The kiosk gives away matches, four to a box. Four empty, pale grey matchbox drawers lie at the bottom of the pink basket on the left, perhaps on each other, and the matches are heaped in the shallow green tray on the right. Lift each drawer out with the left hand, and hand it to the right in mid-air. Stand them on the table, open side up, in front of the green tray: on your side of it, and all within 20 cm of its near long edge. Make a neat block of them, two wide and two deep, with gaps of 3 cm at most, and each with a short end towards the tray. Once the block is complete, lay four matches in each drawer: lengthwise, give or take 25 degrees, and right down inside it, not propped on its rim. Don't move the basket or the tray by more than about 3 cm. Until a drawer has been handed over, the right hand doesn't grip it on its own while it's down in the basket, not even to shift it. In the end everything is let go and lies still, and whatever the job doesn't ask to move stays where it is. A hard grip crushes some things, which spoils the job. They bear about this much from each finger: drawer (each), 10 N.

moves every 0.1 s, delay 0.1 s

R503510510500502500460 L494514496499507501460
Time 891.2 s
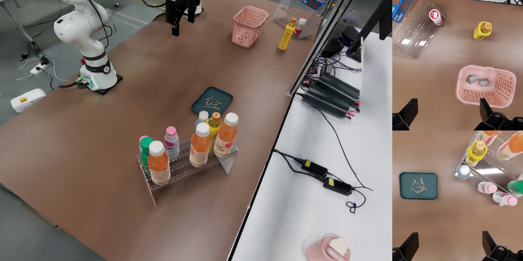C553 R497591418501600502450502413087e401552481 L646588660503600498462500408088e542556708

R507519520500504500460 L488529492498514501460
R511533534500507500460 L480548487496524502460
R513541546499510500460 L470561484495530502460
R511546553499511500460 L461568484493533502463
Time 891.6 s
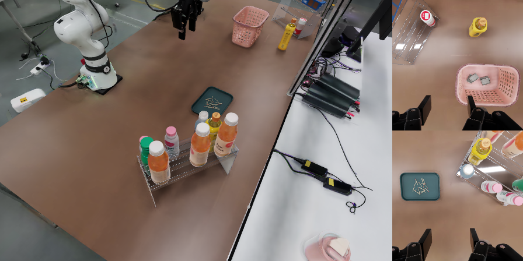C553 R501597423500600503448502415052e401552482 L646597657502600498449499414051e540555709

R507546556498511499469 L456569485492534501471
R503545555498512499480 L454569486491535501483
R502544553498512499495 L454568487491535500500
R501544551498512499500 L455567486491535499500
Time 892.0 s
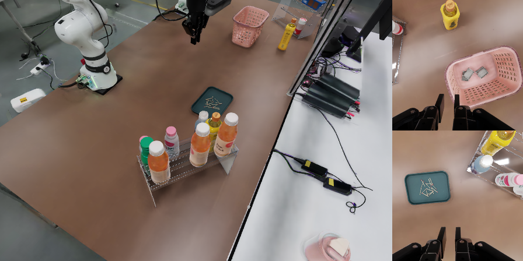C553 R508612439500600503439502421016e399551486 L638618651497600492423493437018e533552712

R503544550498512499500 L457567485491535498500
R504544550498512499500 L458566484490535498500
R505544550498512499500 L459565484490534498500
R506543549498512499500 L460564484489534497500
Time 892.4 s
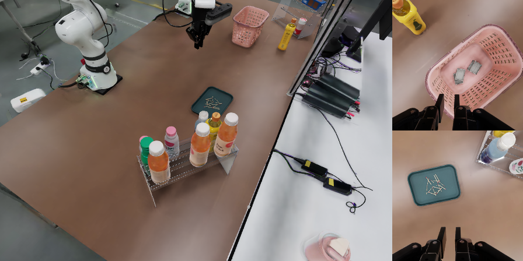C553 R512627454499600502431501428016e398551489 L627641645493599486405489470018e529551714

R507542547498512499500 L462562484489533496500
R507537540498510499500 L466555486490530496500
R507533534498509499500 L470548487491526496500
R507526524498507499500 L478535489492520497500
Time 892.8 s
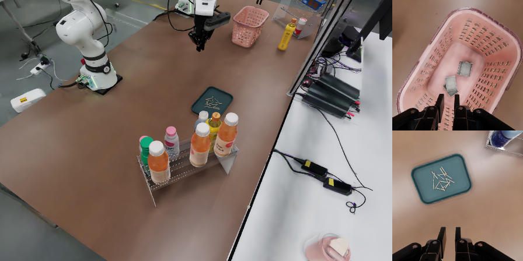C553 R515640469499600502424501435016e399551491 L617660641489597480401489503018e528551713

R506520516498506499500 L485527490493516497500
R505511507498504499500 L492515493495510498500
R503505501498503499500 L496506494496506498500
R502501499498502499500 L498501495497503499500
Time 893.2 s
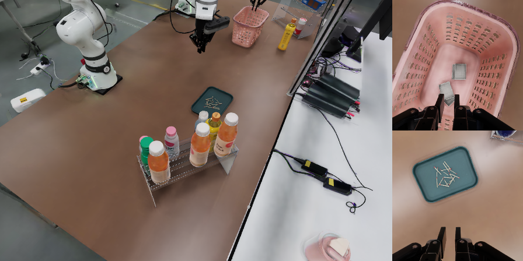C553 R516646475499600502421501439016e401551491 L613669639487597478402492519018e529551712

R502500498497502499500 L498498495497502499500
R501500498497502499500 L498498495497501499500
R501500498498502499500 L498498495497501499500
L498499497
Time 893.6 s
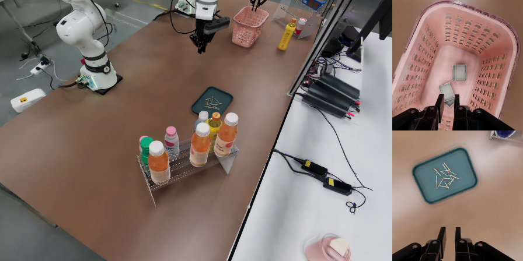C553 R517646475500600501420501440016e401551491 L613669639488597477402492520018e529551712

L497500499
L497499500
L498499501
L499498501
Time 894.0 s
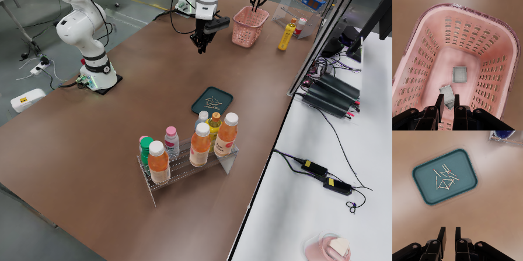C553 R517647475500600501420501440016e401551492 L612670638488596476402493521018e529551712

L499497501
L499497501
L499498501
L499498501
hold
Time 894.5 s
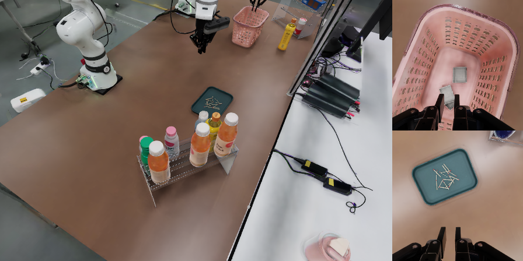C553 R517647475500600501420501440016e401551492 L612669638488596475402493521018e529551712

hold
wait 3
L498513497
L497526494
L496539490
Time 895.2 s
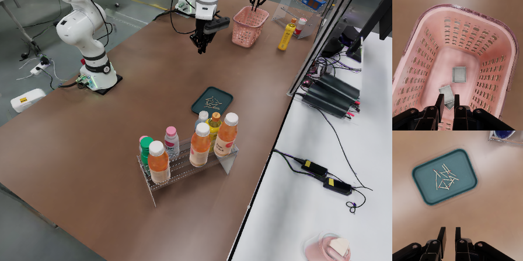C553 R517647475500600501420501440016e401551492 L612670638488596475402493520018e529551712

L496549486
L498548486
L499550485
L501548485
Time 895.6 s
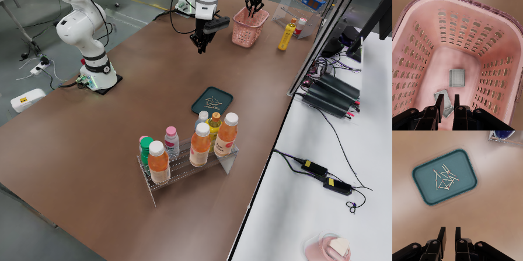C553 R517646475500600500420501440016e401551492 L609681636488596475402493520018e532552709

L501545485
L502534488
L502529489
L502525490
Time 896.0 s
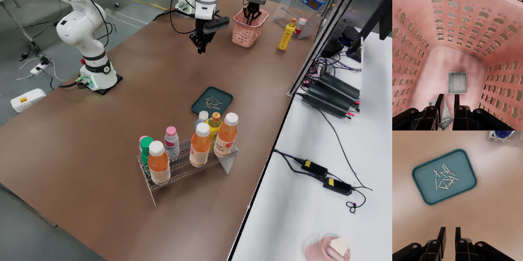C553 R517646475500600500420501440016e400551492 L608692633488596476402493520018e538555704

L503522490
L502522490
L502520490
L503519490
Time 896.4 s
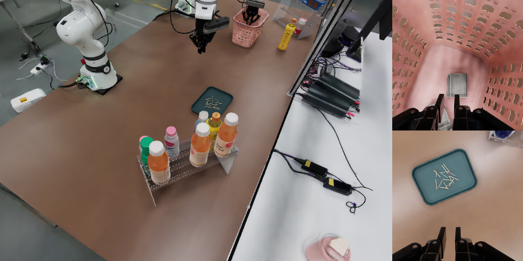C553 R517646475500600500420501440016e400551492 L607696632488596476402493520018e540557702

L503518491
L503517491
L503517490
L504515491
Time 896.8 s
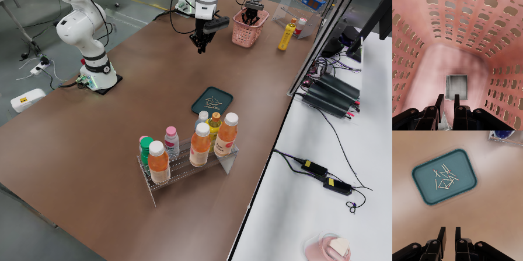C553 R517646475500600500420501440016e400551492 L606700632488596476402493520018e542558700

L504512491
L505510492
L505508492
L505508492
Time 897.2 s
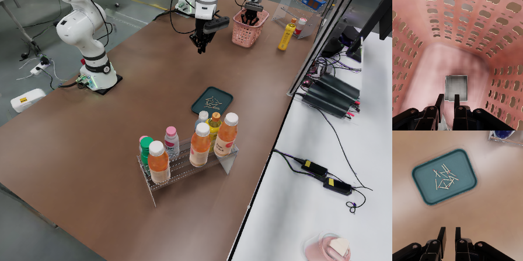C553 R517646475500600500420501440016e400551492 L606701631488596476402493520018e542559699

L505508492
L505507492
L504506493
L503503495
L502501498
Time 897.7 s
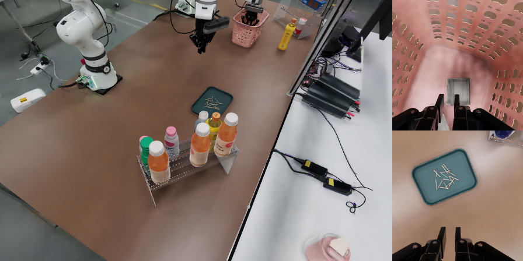C553 R517646475500600500420501440016e400551492 L607703630488596476402493521018e544560698

hold
L499498501
L499498502
L499498502
L499498502
L499498502
L499498502
L499498502
L499498502
L499498502
L499498502
L499498502
L499498502
L498498502
L498499502
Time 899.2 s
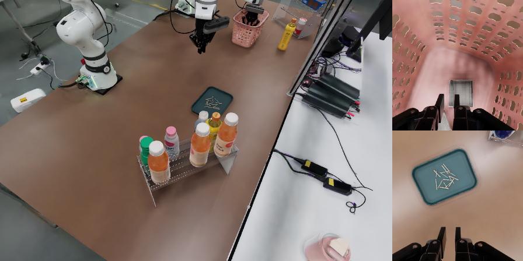C553 R517646475500600500420501440016e400551492 L608703629488596475402493521018e545561698

L498499502
L498500503
L498500502
L498500502
hold
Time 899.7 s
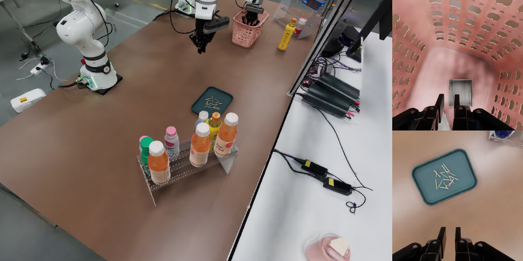C553 R517646475500600500420501440016e400551492 L608703629488596475402493521018e544560698

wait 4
L499508498
L498514497
L498517496
L499520494
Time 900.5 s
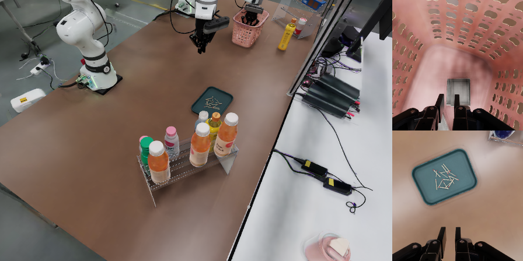C553 R517646475500600500420501440016e400551492 L606704630488596476402493521018e544560698

L501521492
L502522491
L503519492
L504518491
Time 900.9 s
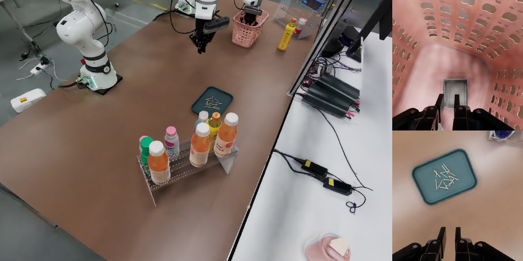C553 R517646475500600500420501440016e400551492 L605707630487596476403492521018e545561697

L505517491
L505518490
L505517490
L506515491
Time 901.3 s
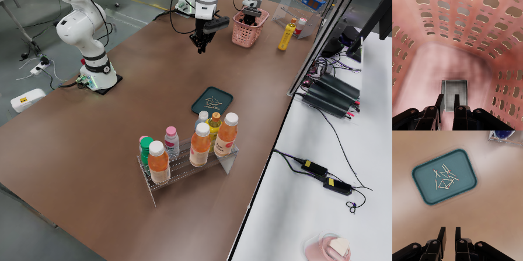C553 R517646475500600500420501440016e400551492 L605709630487596476403492521018e546562696

L506513491
L507511491
L507510491
L507509491
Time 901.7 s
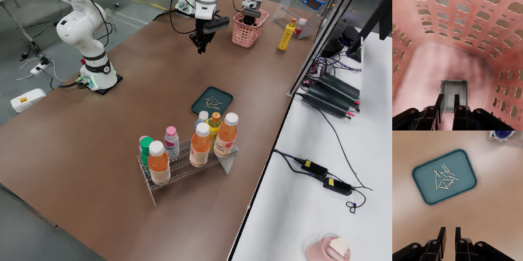C553 R517646475500600500420501440016e400551492 L604710630487596476403492521018e547563695

L506509491
L505507493
L504504495
L503501498
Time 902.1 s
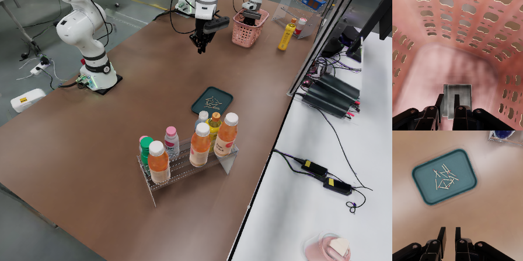C553 R517646475500600500420501440016e400551492 L605712628488596476402493521018e549564694

L501499500
L500497501
L499497502
L499497502
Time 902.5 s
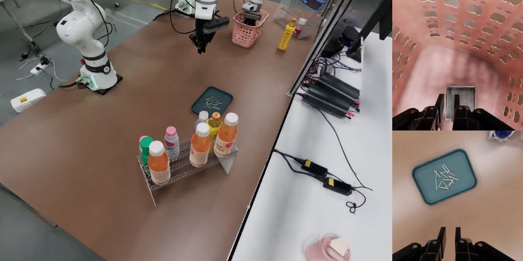C553 R517646475500600500420501440016e400551492 L606713627488596475402493521018e550565693

L498498502
L498498501
L498498501
L498498501
L498498501
L498498501
L498498501
L498498501
L498498502
L498498502
L498499502
L497499502
L497500502
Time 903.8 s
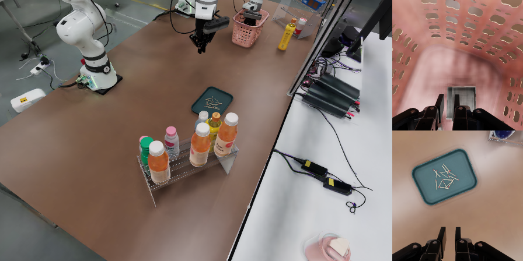C553 R517646475500600500420501440016e400551492 L606712627488596475402494521018e549565694

L498500502
hold
hold
R507503516505506499500 L500500500501500501483
